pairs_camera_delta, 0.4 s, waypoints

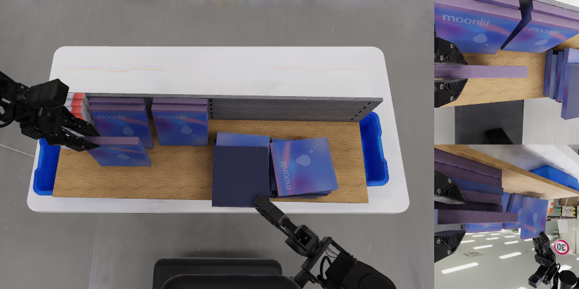R 105 146 799, -74 -64 20, 0 -30 -95, 38. L -303 -8 777, 50 36 79, -2 91 -41, 18. Camera 1002, 0 -30 -95

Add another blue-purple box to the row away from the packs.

R: position x=+0 y=+0 z=+0 rotation rx=+0.3 ry=-0.1 rz=-0.1 grip=-38 | L: rotation rx=+0.0 ry=+0.1 rz=+0.0 grip=-18
